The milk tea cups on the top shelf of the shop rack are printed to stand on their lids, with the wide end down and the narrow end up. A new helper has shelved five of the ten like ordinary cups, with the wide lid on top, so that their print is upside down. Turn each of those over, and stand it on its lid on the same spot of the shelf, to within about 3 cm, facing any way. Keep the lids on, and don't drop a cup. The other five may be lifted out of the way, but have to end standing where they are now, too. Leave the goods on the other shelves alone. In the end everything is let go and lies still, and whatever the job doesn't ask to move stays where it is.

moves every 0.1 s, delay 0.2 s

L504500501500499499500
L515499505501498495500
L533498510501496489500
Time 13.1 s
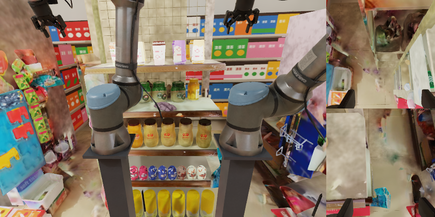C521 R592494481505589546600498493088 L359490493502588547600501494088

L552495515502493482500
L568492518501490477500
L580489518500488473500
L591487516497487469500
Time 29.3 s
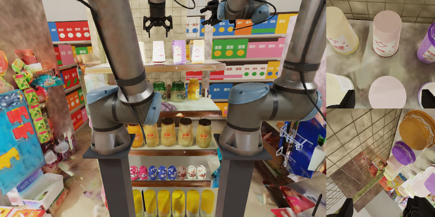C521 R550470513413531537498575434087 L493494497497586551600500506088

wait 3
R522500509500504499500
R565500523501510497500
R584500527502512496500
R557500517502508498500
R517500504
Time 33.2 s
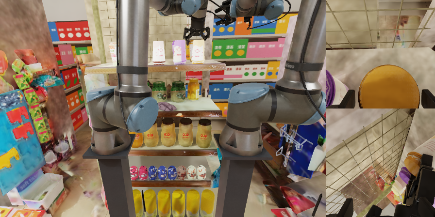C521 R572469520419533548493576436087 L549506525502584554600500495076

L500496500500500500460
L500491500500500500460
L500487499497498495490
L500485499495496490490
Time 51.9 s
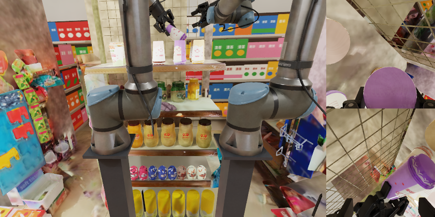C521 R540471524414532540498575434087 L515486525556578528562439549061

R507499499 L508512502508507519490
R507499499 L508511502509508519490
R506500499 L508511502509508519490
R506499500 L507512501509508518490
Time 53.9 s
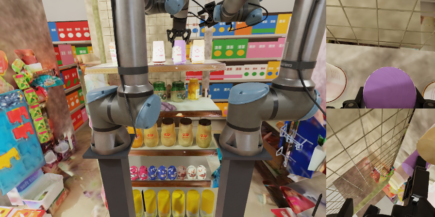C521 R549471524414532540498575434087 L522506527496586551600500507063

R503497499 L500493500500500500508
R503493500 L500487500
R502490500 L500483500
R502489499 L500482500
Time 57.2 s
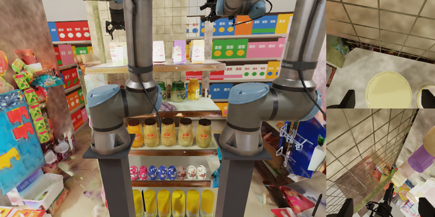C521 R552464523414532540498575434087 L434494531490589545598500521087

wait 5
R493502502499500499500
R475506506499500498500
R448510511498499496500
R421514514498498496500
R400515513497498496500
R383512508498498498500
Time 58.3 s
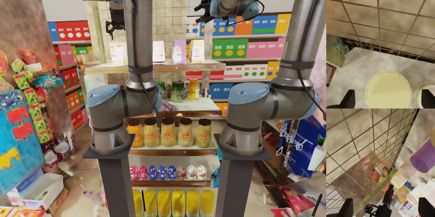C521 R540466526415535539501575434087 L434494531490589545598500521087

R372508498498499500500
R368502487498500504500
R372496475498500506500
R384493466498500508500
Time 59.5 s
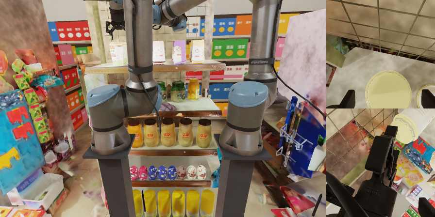C521 R451465511410526536493571430087 L434494531490589545598500521087

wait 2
L501505501
L501510501
L501514501
L501515500
L500515500
L500514500
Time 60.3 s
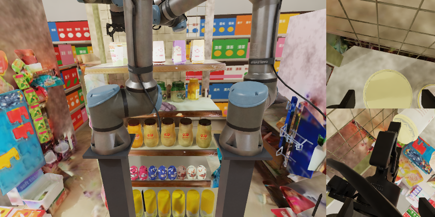C521 R451465511410527536493571430087 L435499531490589545598500520087

L499514501
L500514501
L499512501
L500509500
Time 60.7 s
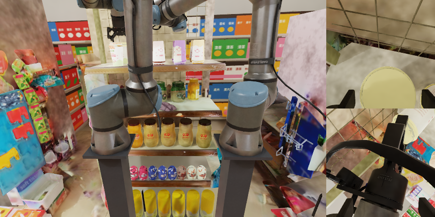C521 R451465511410527536493571430087 L435504531490589545598500521087

L499505501500499500460
L499503501500499500460
L499501501500500500460
L499501500500500500460
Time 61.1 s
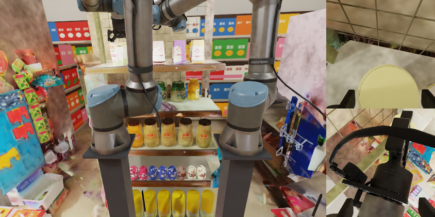C521 R451465511410527536493571430087 L435506531490589545598500521075

L499495500500500500460
L499490499500499500460
L498485497
L498483496
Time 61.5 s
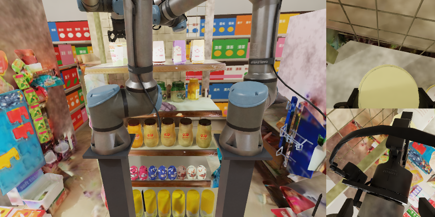C521 R451465511410527536493571430087 L435505531490589545598500521075

L497483495
L497483495
L496485494501501499490
L495484493501501498490
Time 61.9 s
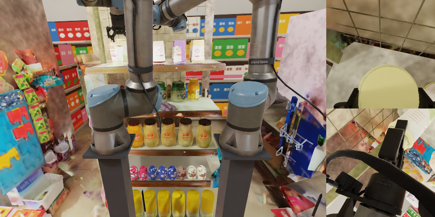C521 R451465511410527536493571430087 L434500530490589545598500521075

L495485492500501490490
L496485492499501483490
L496486492499501477490
L496486492500502477490
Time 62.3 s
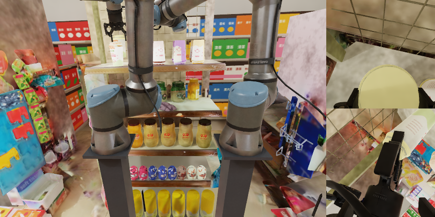C521 R451465511410527536493571430087 L432495527500590545597490520075

L495486491500502477490
L495486492499502477490
L494487492499502477490
L493487493499501478490
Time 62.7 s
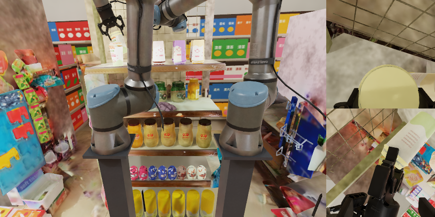C521 R451465511410527536493571430087 L431491524524587544592465519075

L493487492500501478490
L493486493499501478490
L493486493499502477490
L492486494499502477490
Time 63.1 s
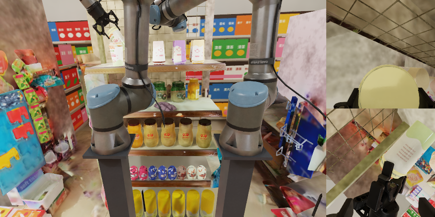C521 R451465511410527536493571430087 L429486521548577542579441518075

L492486494500502477490
L492486495500502478490
L492485497500502478490
L491485498499501478490
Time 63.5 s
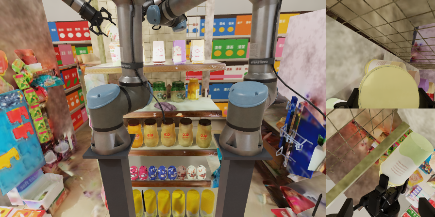C521 R451465511410527536493571430087 L427481518569560540559421517075

L490485499499501477490
L491485499499501477490
L491485502500502477490
L491485503499502478490
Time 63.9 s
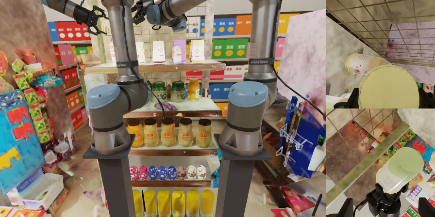C521 R451465511410527536493571430087 L424476517584539538535408517075

L491486505499502478490
L491486505499501477490
L494491504500500485490
L496496502500500494490
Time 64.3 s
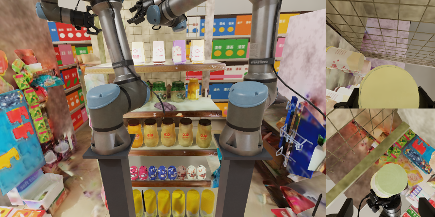C521 R451465511410527536493571430087 L421471518593514535508402518075

hold
hold
hold
hold
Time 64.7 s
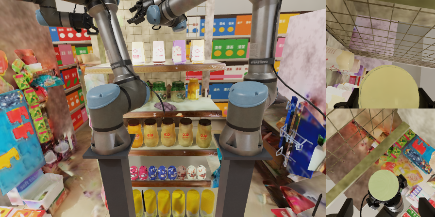C521 R451465511410527536493571430087 L420469519593505535499402518075

R495501502
R490502503
R486503505
R486502505
R486502505
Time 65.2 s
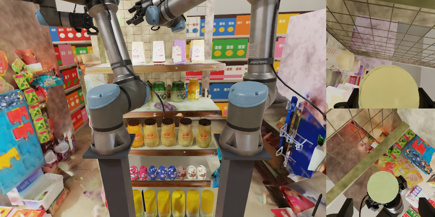C521 R449466512411527536493571430087 L420469519593505535499402518075

R485501505500499500500
R485502505
R485502505
R486503504
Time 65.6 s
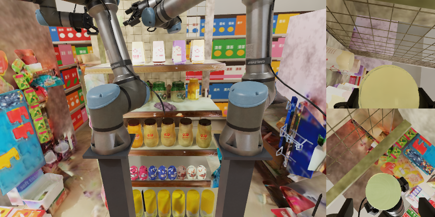C521 R444467514410527535494571430087 L420469519593505535499402518075

R486501505
R486502505
R485502505
R485502505500500500486
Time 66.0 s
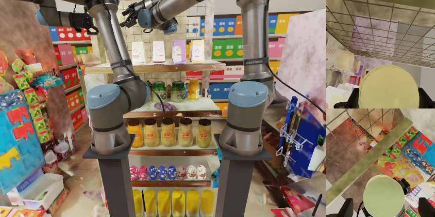C521 R438469515410527535494571430087 L420469519593505535499402518075

R485502505500500500486
R489501504500500500486
R492501503
R496499502500500500460
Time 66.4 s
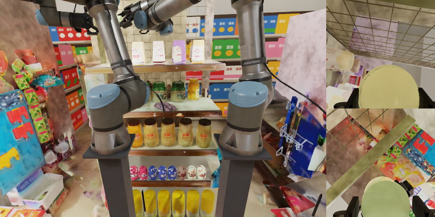C521 R433470517410527535494571429073 L420469519593505535499402518075

R497499501500500500460
R499499500500500500460
R499500500500500500460
R499500500500500500460 L500500500500500499514
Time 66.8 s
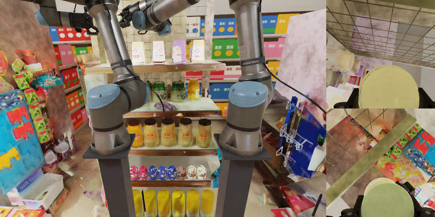C521 R432470517410527535494571429061 L420469519593505535499402518075

R499500500500500500460 L500500500500500499512
L495500501500500500512
L490501502500500500510
R504500500 L484502503
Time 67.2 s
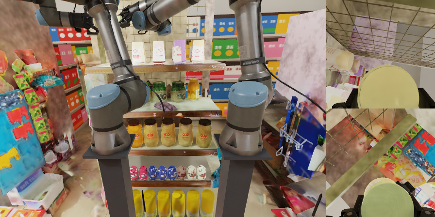C521 R432470517410527535494571430061 L420469519593505535499402517083

R508501499 L483502502
R508507500503496493490 L482502502
R505511500506492486490 L483502502
R502514503508490481490 L482502503
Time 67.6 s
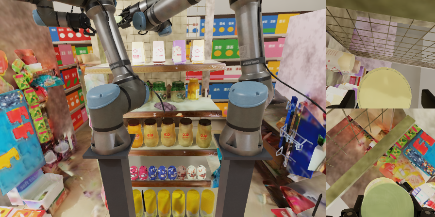C521 R433471517411529534496571430061 L415469520593505535499402517087

R502513503508490482490 L482502503
R502512505508490482490 L482502503
R501513505508489481490 L483502502
R500514507508489481490 L483502502
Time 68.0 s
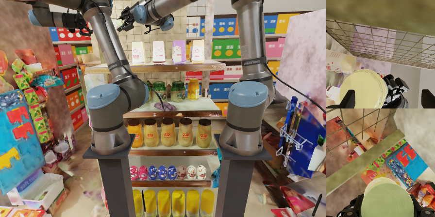C521 R433476518415545527519575437061 L409469520593505535499402517087

R501514507508490481490 L483502502
R501513509508490482490 L483502502
R501513508508490481490 L483502503
R500513508508489481490 L483502503
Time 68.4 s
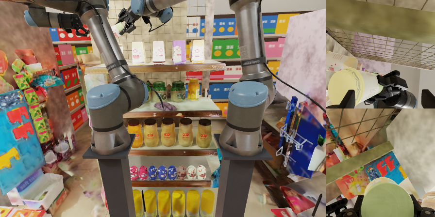C521 R434481520424561522544573448061 L404469521593505535499402517087

R500514508508489481490 L483502503
R500513509508489481490 L484502502
R500513509508490481490 L485502502
R500513509508490481490 L487502502
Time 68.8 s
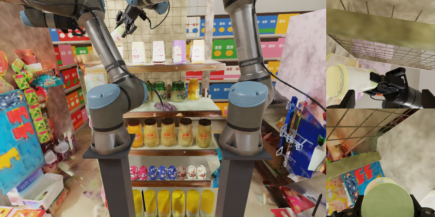C521 R434486523438576519567564463061 L398469522593505535499402517087

R500514509508490481490 L487502501
R500513508508489481490 L489502501
R501513508508489481490 L489502501
R501513507508489481490 L491502502
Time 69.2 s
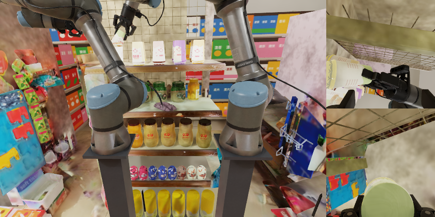C521 R434491526455587521584549478061 L394469522593505535499402517087

R501514507508490481490 L491502501
R500514506508490481490 L492502501
R500515507508490481490 L492502501
R500515506507489481490 L493502501
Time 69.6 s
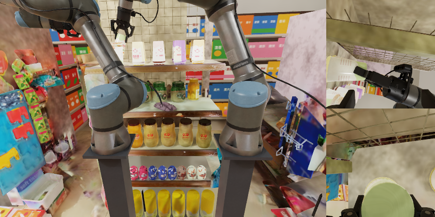C521 R434496529474593525596528494061 L391469522593505535499402517087

R501514505507489481490 L494502501
R501514503505492486490 L494502501
R500515502504495491490 L495502501
R500513501502498497490 L495502501
